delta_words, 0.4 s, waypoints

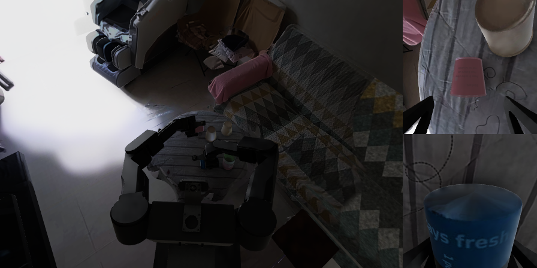R 45 1203 509, -2 100 -4, -10 4 99, 65. L -44 1136 728, 36 82 44, 15 41 -90, 78. Camera 1234, 0 86 51, 100 0 0

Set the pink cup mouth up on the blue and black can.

R left 3 up 11 tipaway 0 close 2 L right 0 tipaway 0 close 1
